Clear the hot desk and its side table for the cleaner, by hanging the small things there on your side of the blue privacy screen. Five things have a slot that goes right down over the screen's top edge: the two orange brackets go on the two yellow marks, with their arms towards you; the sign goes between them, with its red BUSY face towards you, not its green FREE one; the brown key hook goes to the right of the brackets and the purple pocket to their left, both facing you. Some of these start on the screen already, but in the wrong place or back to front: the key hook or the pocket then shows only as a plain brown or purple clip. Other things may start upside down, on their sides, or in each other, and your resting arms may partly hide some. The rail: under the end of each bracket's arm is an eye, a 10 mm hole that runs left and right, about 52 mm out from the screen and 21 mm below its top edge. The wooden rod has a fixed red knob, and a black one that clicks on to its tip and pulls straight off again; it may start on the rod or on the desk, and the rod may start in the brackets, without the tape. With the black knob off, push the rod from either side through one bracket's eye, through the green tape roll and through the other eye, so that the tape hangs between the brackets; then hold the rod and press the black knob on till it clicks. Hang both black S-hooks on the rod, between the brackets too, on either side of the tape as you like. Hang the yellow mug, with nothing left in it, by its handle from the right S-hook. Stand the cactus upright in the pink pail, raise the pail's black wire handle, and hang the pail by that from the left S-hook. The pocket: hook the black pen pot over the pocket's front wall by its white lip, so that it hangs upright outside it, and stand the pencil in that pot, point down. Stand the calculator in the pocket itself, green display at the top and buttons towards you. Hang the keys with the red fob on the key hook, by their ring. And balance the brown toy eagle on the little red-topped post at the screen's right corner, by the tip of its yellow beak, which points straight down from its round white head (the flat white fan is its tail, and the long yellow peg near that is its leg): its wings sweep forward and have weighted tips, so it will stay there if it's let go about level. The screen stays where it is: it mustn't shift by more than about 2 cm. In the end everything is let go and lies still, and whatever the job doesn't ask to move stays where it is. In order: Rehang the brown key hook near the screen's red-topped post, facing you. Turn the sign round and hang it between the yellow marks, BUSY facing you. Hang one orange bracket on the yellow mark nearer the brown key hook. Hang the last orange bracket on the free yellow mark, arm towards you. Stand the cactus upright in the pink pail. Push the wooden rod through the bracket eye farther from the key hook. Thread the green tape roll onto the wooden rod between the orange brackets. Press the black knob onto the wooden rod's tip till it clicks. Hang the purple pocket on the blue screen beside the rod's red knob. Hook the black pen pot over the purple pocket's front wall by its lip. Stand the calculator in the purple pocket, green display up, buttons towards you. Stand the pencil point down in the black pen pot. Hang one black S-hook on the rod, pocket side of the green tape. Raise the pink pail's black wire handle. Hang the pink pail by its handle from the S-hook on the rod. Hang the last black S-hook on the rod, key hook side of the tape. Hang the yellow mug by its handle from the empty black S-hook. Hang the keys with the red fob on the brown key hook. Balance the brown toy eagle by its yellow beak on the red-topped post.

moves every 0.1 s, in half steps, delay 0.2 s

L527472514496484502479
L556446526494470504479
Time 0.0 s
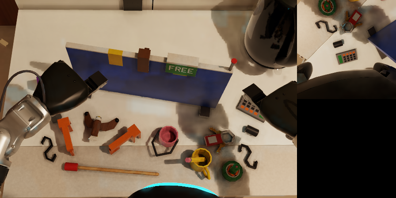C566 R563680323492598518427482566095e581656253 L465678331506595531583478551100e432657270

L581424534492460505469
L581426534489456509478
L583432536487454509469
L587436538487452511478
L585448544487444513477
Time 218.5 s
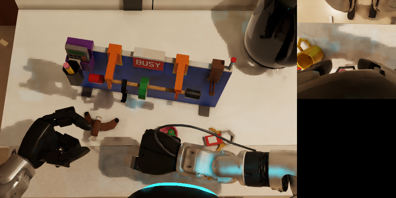C566 R509702304522598505403522494041e563647286 L471668306598485490510497600031e431662244

R494518533536454443505e429496521 L475524492555504568500
R502510528530458452505 L478524500546502559500
R504504528529464458505 L478522502540500549500
R501500520520478476500 L482514503524498530500
R499494514513488489500 L486506503513498517500
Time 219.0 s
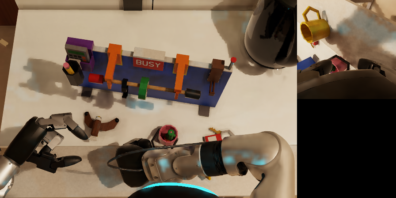C566 R507708309555574540431566472042e547646293 L468672303592539489526463589031e430660242

R493490511508494499500 L490502503504496506500
R491490509506494502500 L490500505
R489490509506496502500 L490500505
R489490509506496502500 L490500503
R490492507 L492500503
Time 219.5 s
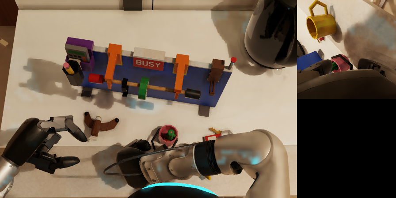C566 R508709310556569545435571472042e544646294 L467673303589545490529461587031e430660242

R494494504 L494500502
R494496504
R496498502
hold
hold
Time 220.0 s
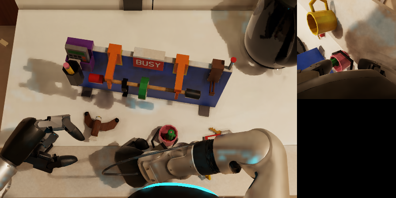C566 R507708310555569547435571472042e544645294 L466673304589546492528461588031e430660242

hold
R513506509500498500500
R525512518
R532516520
R529516516
R521502508
R516488503
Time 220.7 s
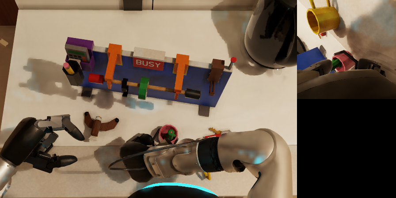C566 R510709314554569548435571472042e546644294 L466673304589546492528461587031e430660242

R510472499
R504464496
R504464496
R506466500
R508468505
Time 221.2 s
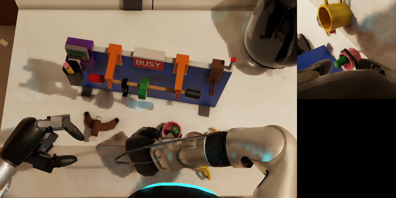C566 R513704316555568549435572473042e548641294 L466673304589546492528461587031e430660242

R511468509
R513472513
R515476519
R518482523
R520484529
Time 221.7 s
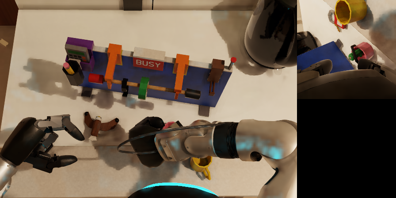C566 R515696319555568549436572473042e550635294 L466673304589546492528461587031e430660242

R518488521
R511492513
R496482494
R483470481
R478468472495506508500
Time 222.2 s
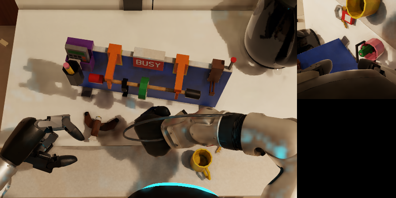C566 R517693324555568549436572472042e552631293 L466673304589546492528461587031e430660242

R478474470489512517500
R486480473484522527500
R490482473480526534500
R496486470479530538500
R495486466477530540500
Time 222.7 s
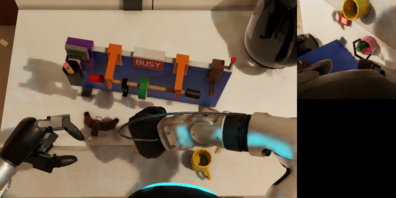C566 R514687319551575541427563474042e554629292 L466673304589546492528461587031e430660242

R499484462475532546496 L516510505521504510506
R505482462474536550500 L531520510542506521506
R517480459470542556495 L549536510561508532511
R519480452469544563500 L557544510567508535511
R531478454467548565493 L565548509571510537517
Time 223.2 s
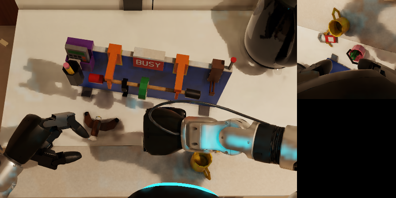C566 R517684312528595513405529491042e567631284 L470674306585553502533445577032e434665244

R528478452467546567494 L567550509571512539515
R539476459467548567493 L571554507573514543521
R541478459467544569495 L573554507576512545518
R547478460467544571500 L573554509580512544522
R549478464467544571500 L571554511580512544519
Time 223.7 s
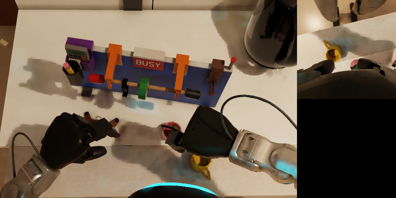C566 R528681303481598489405485529035e581632267 L484683310569565533555424535047e444676248

R558480474465550569500 L573550511581514544517
R560480475465550569500 L575548508581514544513
R561480479465550569500 L573542511583514542510
R563480483465550569500 L573540511583516542507
R557480488469548565500 L571538509583516538506
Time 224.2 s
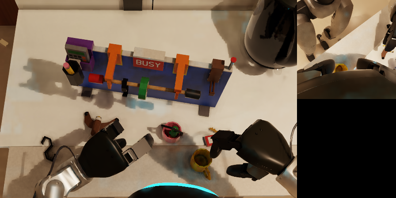C566 R539677297437576484433458561034e584629254 L496692313553557563577437492062e452680253

R556480492470546560500 L569538505581514534505
R548484494476542550500 L554538500573514533505
R542486495477538544500 L542534499569512533505
R526492496486524527500 L528532498556510528505
R516496499491514515500 L524526498550510524505
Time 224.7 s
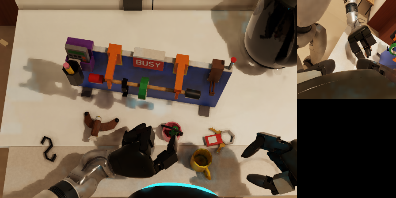C566 R549674295409541496476454585034e585630251 L507699319547526584588478457064e449675270

R510502497494508504500 L514518497531508516500
R508504495494506502500 L510508493517506509500
R508504495496506502500 L509502491506506502500
R510504497496506502500 L513498491502506500500
R508504497496504502500 L512498493
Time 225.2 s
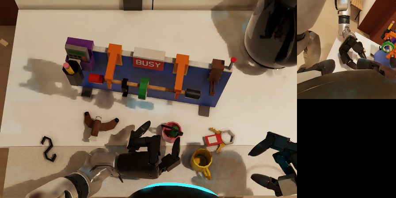C566 R551673295406533501485455588034e585631250 L510703320548510587588502452065e455674277

R504502500 L512496493
L510498493
L506498496
hold
hold
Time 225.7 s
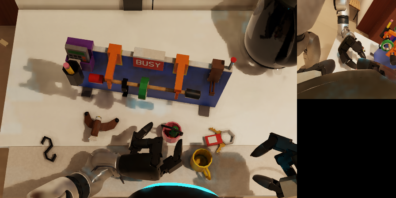C566 R551673295405532502487456589034e585631250 L511702319549509586587502450065e456674277

hold
hold
L507508514
L514516525500504502500
L511522533
L501522536
